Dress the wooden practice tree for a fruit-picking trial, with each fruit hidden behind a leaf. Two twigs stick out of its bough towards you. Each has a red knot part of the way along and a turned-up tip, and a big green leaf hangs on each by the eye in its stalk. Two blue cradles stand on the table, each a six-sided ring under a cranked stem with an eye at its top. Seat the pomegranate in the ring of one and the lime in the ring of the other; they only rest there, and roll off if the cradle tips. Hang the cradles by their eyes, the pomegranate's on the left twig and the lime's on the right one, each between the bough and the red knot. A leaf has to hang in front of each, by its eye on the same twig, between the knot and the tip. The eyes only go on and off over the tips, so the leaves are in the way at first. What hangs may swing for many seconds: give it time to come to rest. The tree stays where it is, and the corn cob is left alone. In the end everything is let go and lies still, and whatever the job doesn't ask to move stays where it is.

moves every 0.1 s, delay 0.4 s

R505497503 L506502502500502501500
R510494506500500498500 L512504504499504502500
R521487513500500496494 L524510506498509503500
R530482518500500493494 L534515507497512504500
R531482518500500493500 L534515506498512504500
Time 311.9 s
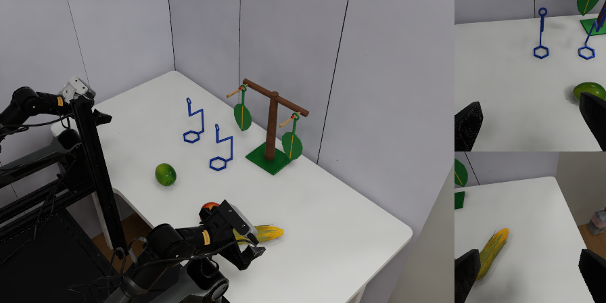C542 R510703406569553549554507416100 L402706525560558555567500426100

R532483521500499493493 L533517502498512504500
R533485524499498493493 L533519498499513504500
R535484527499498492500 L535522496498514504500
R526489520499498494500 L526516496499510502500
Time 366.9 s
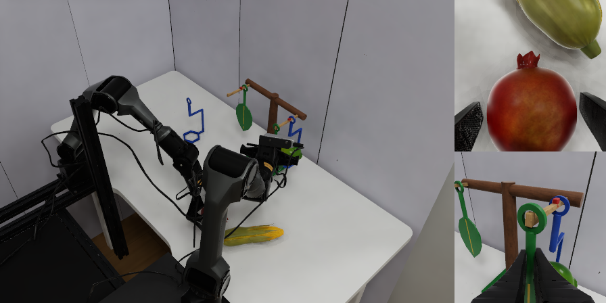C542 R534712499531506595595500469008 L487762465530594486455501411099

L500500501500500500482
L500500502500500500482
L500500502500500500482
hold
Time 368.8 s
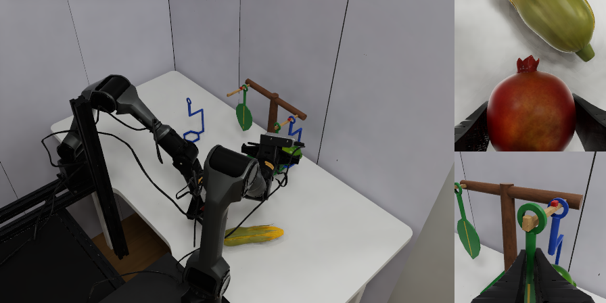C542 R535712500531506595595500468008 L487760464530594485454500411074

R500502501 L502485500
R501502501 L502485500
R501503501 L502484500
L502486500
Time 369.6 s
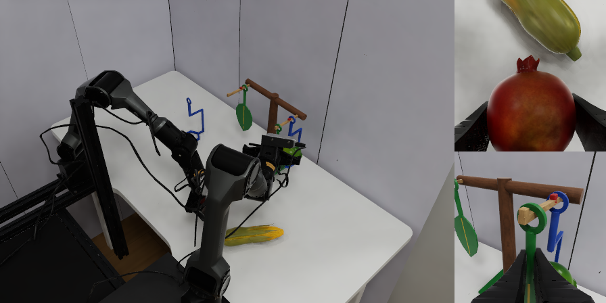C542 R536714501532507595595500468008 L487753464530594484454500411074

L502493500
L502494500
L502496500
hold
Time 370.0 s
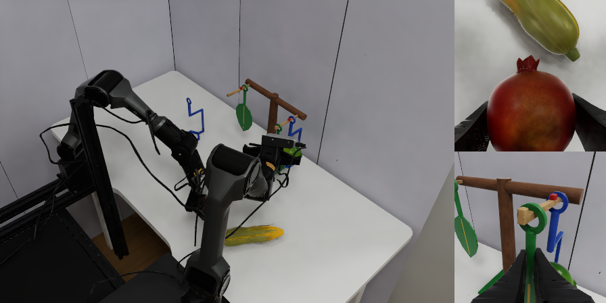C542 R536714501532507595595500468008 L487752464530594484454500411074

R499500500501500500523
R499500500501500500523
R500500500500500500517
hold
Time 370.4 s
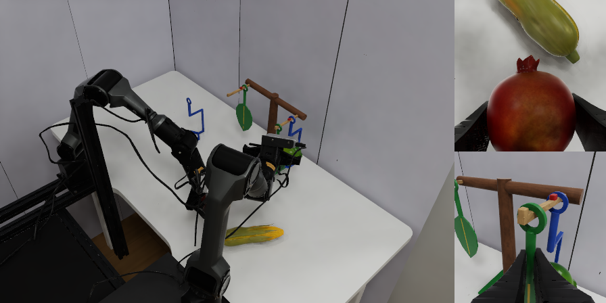C542 R536714501531507595595500468008 L487751465530594485454500411074

hold
hold
hold
hold
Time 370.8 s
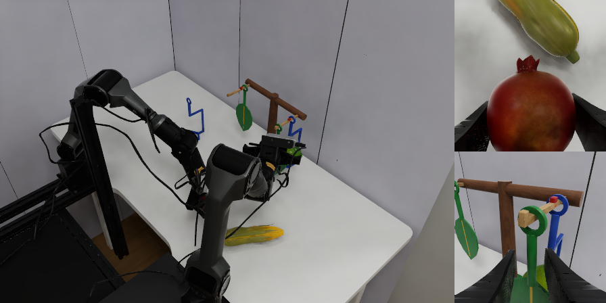C542 R536713501531505595595500469030 L487751465530594485454500411074

hold
hold
hold
hold
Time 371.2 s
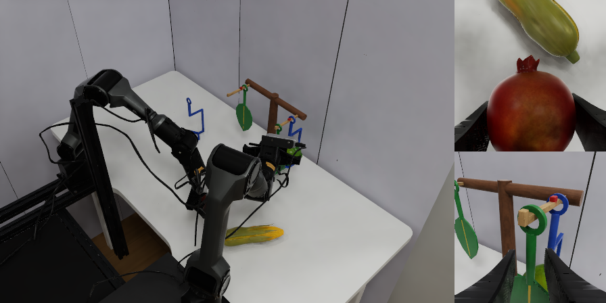C542 R536714501531506595595500469030 L487751465530594485454500411074

hold
hold
hold
hold
hold
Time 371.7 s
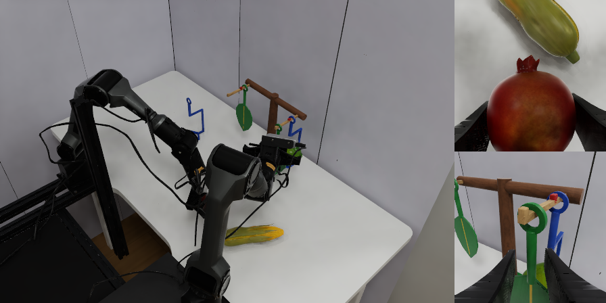C542 R536714501531506595595500469030 L488751465530594485454500411074

hold
hold
hold
hold
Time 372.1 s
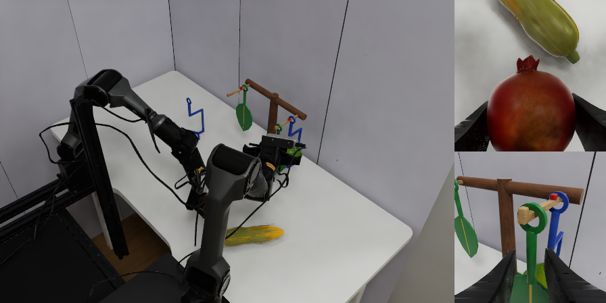C542 R536714501531506595595500469030 L488751465530594485454500411074

hold
hold
hold
hold
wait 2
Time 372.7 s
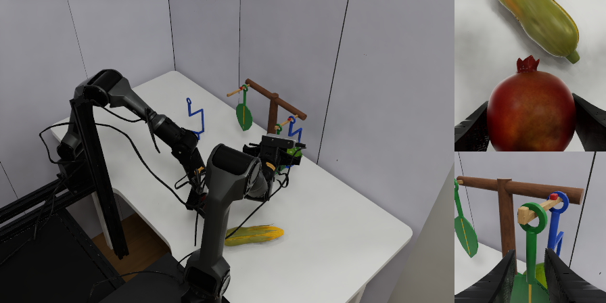C542 R536714501531506595595500469030 L488751465530594485454500411074

R498499495 L499500506500499499490
R496498490 L498500513501497498490
R494498484 L495501526501495497490
R494497480 L492503538502493495490
R494497481 L492504536501493495490
R492492481 L489503537501493494490
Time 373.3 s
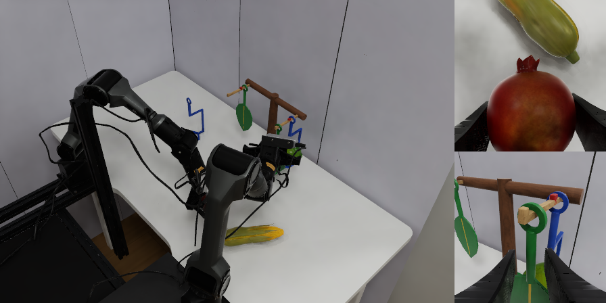C542 R536714500531506595595500469030 L488750465531594485454501411074

R490487480501498500500 L487503538501492494490
R489484479 L484502540501492493490
R492489485 L489503529501494495490
R491484489500498501500 L485503527500495495490
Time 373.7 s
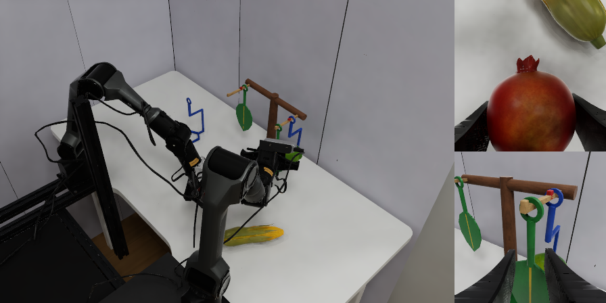C542 R534714495532507595595500468030 L485750476536592489460504408074

R490475491 L481503529500494494490
R488467491499498501500 L475503534500493494490
R491477494 L482503525500495495490
R489477498499498500500 L480503522500496495490
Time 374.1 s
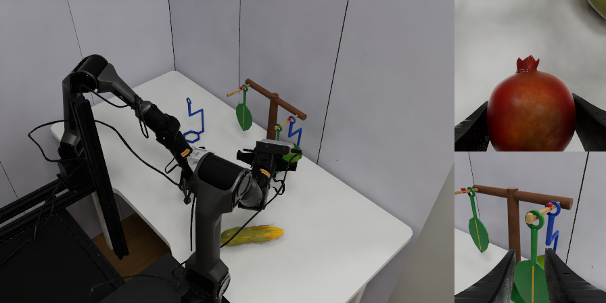C542 R531708489530505595595500470030 L481750487543590493468508406074

R487474501 L475503523500495494490
R484467501500497500500 L468504527500494493490
R488475501 L476504520500496495490
R487490513501497500500 L474503516499496495490
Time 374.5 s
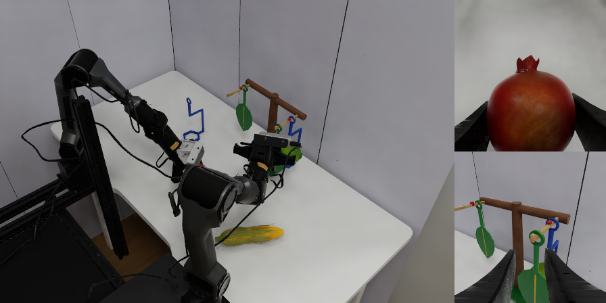C542 R529699486529506595596501471030 L475750496548587496475510404074

R484502525501496500500 L469503515498496494490
R481507534501495500500 L461504517498495493490
R488505526501497500500 L471505511498496496490
R488505524501497499500 L473504512498495494490
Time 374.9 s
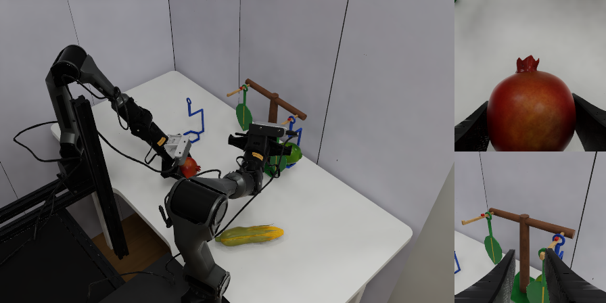C542 R525691487527506596596501473030 L466750504554584499480511403074

R487507524 L471504516497493492490
R485509526501497499500 L466505519497492491490
R488508521 L477505526498492491490
R491505516 L491503533499492491490
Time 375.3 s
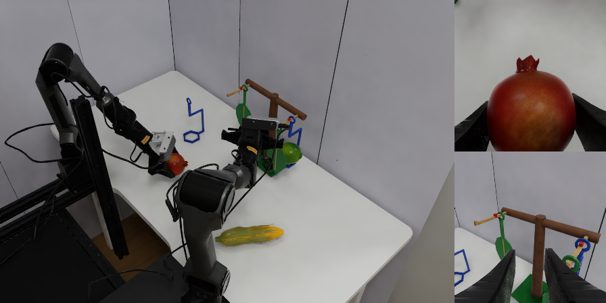C542 R519693495522507597597501477030 L456751509559581501486511402074

R493503512 L501502538500492491490
R496501508 L501504539499493492490
R498499505 L499505539499493492490
R499499504 L500504540499493491490
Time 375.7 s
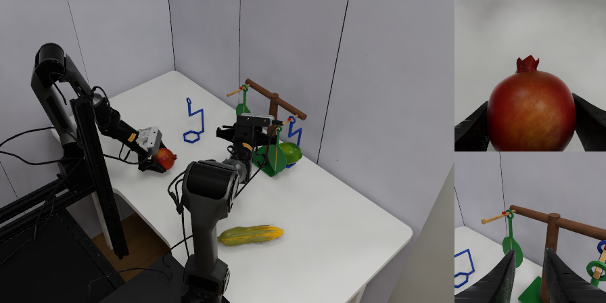C542 R515696501520507598598501480030 L448752517566575506497511401074

R499498503 L501503526499496494490
R499499503 L498502527499495493490
R499499503 L494502531498494491490
R499499503 L491502535498493490490
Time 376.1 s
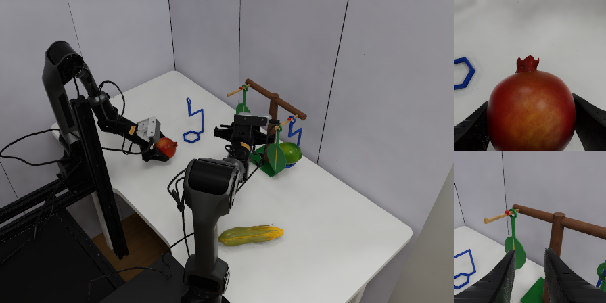C542 R514697503520507598598501480030 L448752531572568513508510401074

L495501523499496492490
L494500518499496492490
L492501515498496493490
L491500516498496493490
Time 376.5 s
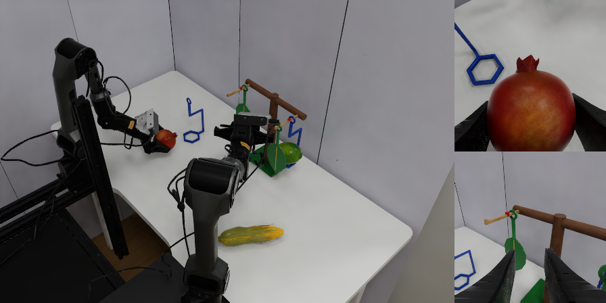C542 R514697504520506598598501480030 L446753542576562518518507402074

L492500513498497493490
L494500510498497494490
L496501507498498495490
L496501506499498496490
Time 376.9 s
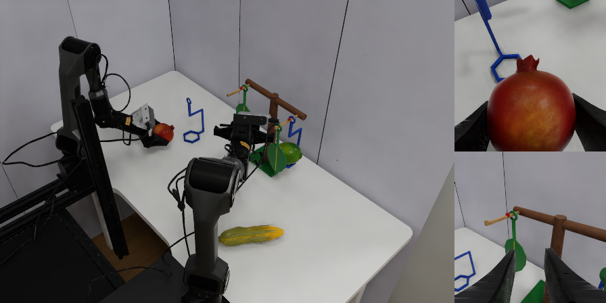C542 R514697504520506598598500480030 L444752550579556523524505403074

L496500505499498496490
L495500505499498496490
L496500505499498495490
L497501503499499496490
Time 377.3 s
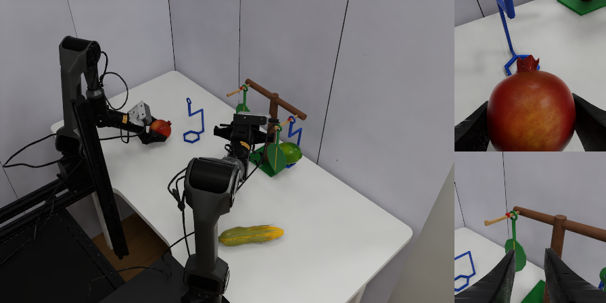C542 R514697504520506598598500480030 L442752554581552525528502404074

hold
L500501498
L501501497
L501502497
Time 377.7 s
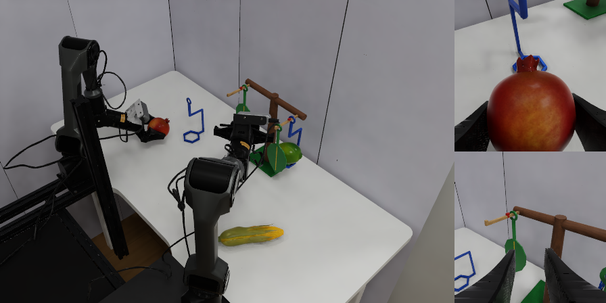C542 R514697504520506598598500480030 L440752557583549528531501405074

L500501497
L500501498
hold
L500501498
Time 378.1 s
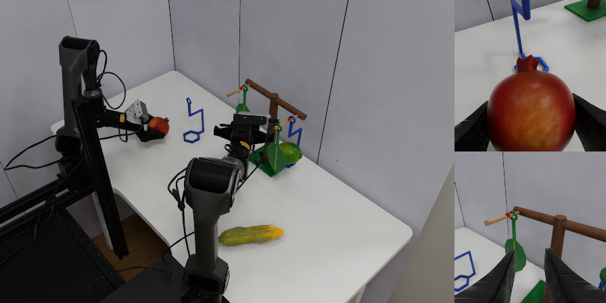C542 R514697504520506598598500480030 L440752557583548528531501405074

hold
hold
hold
R498502505 L506501501
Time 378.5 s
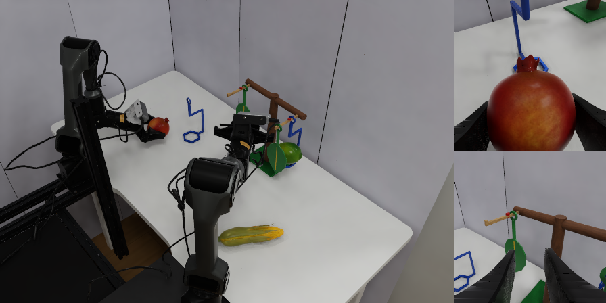C542 R514697504520506598598500480030 L440752557584548527531500405074

R496503510 L512502502
R491506522502501499500 L522504505
R488508532503502499500 L529505510
R489507530504503499500 L526504512
R492511530503503500500 L524505512
R495514532503503500500 L524506511
R495517535503502499500 L525506511
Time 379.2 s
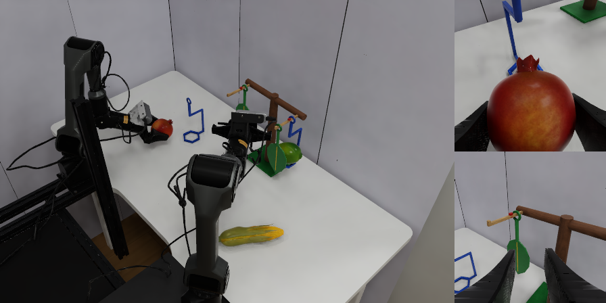C542 R512698509519505598598500481030 L445753556584548526529501404074

R497521534 L525506511
R500522530 L522505511
R502520525 L519505510
R502512516 L513503507
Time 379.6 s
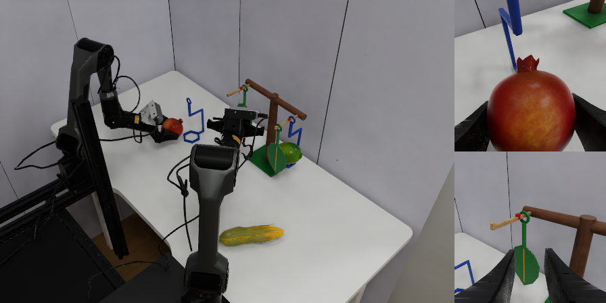C542 R509703520522502597597501478030 L453754559584547526529501404074

R501507511 L513504507
R501504509502501500500 L515504508
R501504508 L516504508
R501502505 L514503507
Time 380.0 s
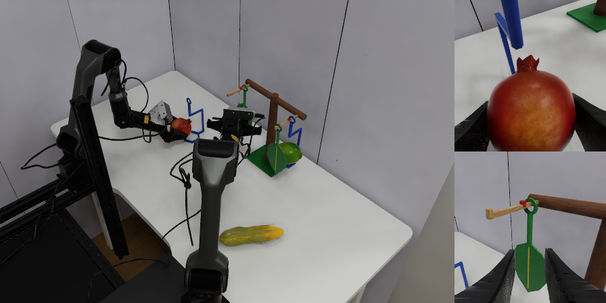C542 R508711530523501597597500477030 L460756561584548526529501404074

L511503507
R500498500 L510503506
R500498500 L509503506
R500498500 L509504505
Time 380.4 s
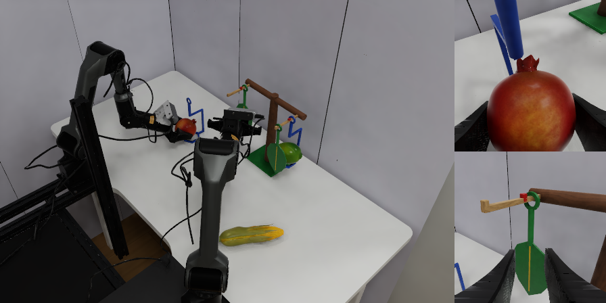C542 R509714533524501597597501476030 L464757562584548526529501404074

L508506505
L505504505
L503502504
L502501503
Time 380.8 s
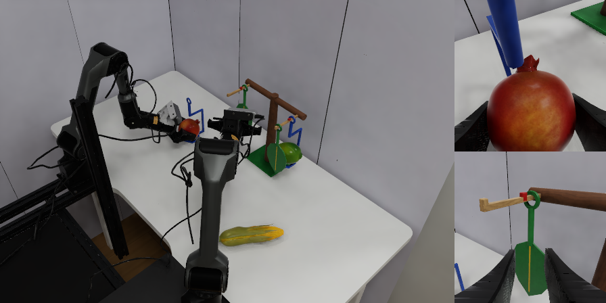C542 R509714534524500597597501476030 L467759563584548526529501404074

L502500502
L502500502
L502500502
L502500502
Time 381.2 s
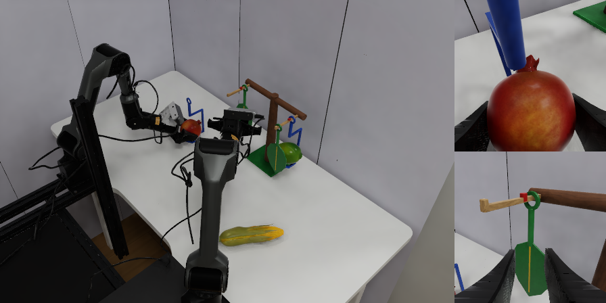C542 R509714534524500597597501476030 L468760564583548527530501405074

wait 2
L500500501500500499527
L500500501500500499527
L500499500500500499520
hold
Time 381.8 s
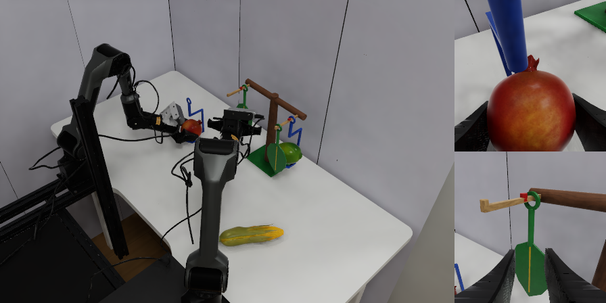C542 R509714534524500597597501476030 L468760564583548527530501405074

hold
hold
hold
hold
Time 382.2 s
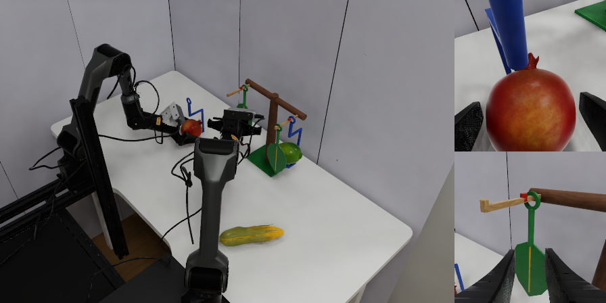C542 R509714534524500597597501476030 L468760564583549527531500405099

hold
hold
hold
hold
